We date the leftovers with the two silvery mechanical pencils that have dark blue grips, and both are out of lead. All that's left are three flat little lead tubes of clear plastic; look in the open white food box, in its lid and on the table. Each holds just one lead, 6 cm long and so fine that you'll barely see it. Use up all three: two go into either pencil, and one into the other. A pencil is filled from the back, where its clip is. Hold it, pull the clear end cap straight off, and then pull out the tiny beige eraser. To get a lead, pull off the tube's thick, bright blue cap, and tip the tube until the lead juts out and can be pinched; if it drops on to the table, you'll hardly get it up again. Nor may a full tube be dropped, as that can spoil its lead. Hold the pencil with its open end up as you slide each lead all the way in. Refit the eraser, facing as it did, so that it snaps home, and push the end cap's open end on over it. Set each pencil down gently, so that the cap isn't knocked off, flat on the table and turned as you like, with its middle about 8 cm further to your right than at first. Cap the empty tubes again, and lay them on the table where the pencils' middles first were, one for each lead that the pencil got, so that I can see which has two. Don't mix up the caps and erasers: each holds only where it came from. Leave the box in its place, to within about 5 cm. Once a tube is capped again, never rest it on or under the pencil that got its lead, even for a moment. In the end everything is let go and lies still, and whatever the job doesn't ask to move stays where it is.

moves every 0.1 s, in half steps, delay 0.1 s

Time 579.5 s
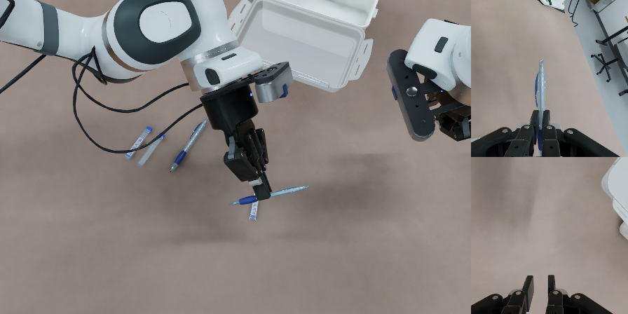C565 R586666346510595528473475593021e635533253 L518671311537558428469434431008e391582318

R416476471517486499500 L501464492484470503492
R429478478513488500500 L502466493487478500492
R425478482511484501500 L500466494487476500492
R422478485511480501500 L500464494486474502492
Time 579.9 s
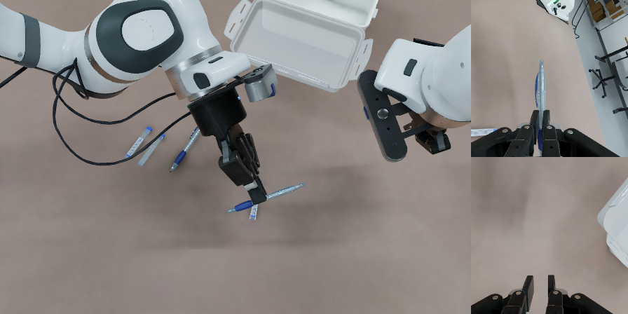C565 R575665342509593535467469589021e633533251 L516670309544554429480428433008e386579318

R410478487511476501500 L500464494484470503492
R426484487508480501500 L502466496488476502492
R420488489505474503500 L499466496487474503492
R414490491502468506500 L499462496485470504492
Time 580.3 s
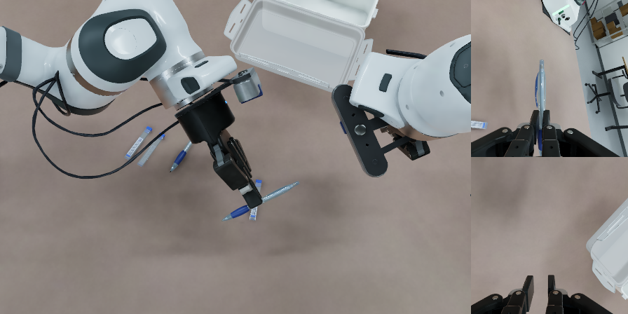C565 R564662339504591540458465584021e632533251 L514669307551550431490423437008e381577318

R420494494501466504500 L500462497485470504492
R412498495498458504500 L496462495483466504492
R407502495495452507500 L493462495480460507492
R401504494491448508500 L491460492476454509492
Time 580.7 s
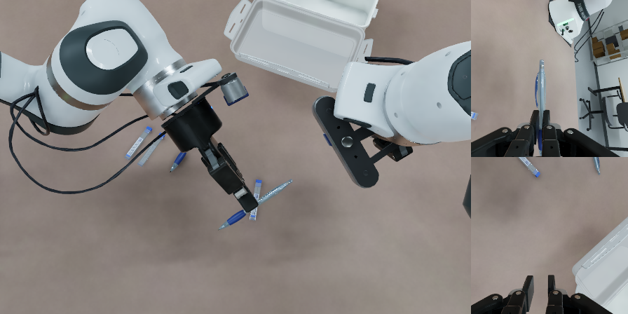C565 R553659337494591542446462575021e631533251 L513667305560547435503417444008e376575317

R400504496489446509500 L487460490476454509492
R399504498489446509500 L484460490475454511492
R398502500492446509500 L485460492475454511492
R399504486494452508500 L488462495478454511492
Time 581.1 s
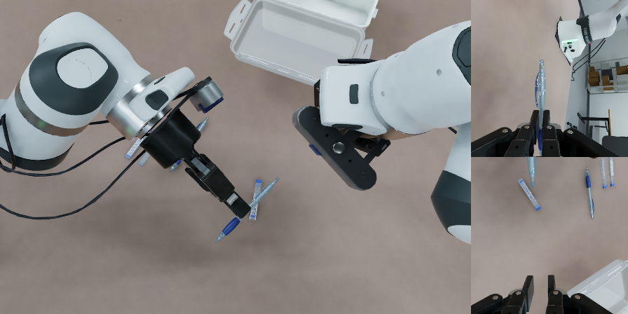C565 R540658335478592533430462560021e627534253 L509665302571542444520411458008e368572316

R403506475495458507500 L492462496479458510492
R419508472497468505500 L497462500484466506492
R435508466498480504500 L507464505488478502492
R450510466498488501500 L516466513492486496492
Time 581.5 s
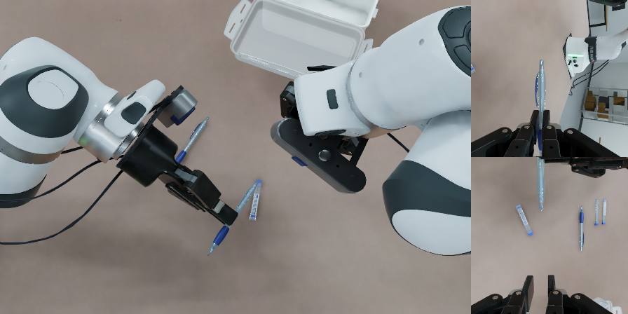C565 R527658331469592526420460546021e623535255 L505664299577544454534410472008e361571314

R460510465498494501500 L524466519495492494492
R466508469 L528466521496494493492
R470508473 L528464521498494491492
R475508479 L528464521498494491492
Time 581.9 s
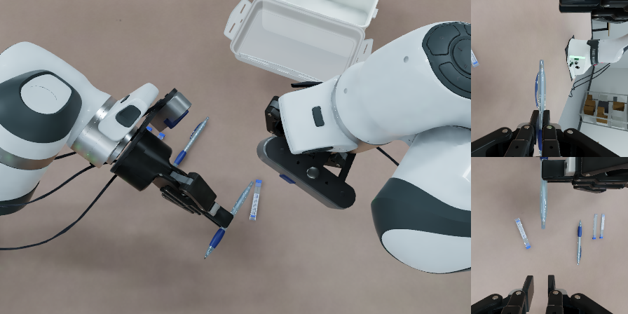C565 R523658325468592524419460543021e621535255 L504664298578544456536410474008e360570314

R480508488 L527468519498496491492
R482508491 L523476518499498493492
R483508489 L515486511499498493492
R481508487 L508494504
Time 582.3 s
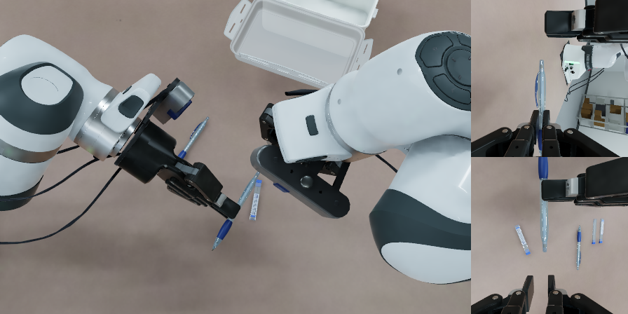C565 R521658323468592524419460543021e621535254 L507660301580542457535410475008e360570314

R479510484 L505500496
R481510487 L502502496
R486508493 L500504497
R487508497 L498504501
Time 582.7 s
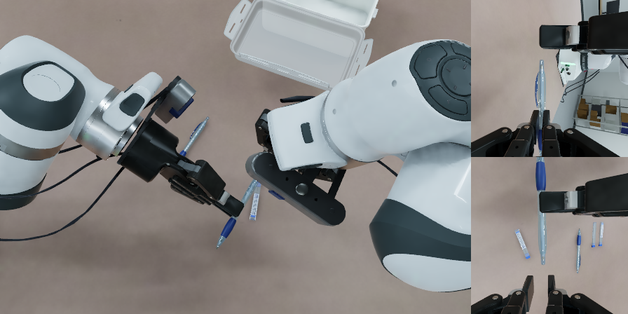C565 R520658321468592524419460543021e621535254 L508659301581540457533408477008e360572315

R490508501 L497506503
R490508501 L497506503
R490508501 L497504503
R490508501 L497504500
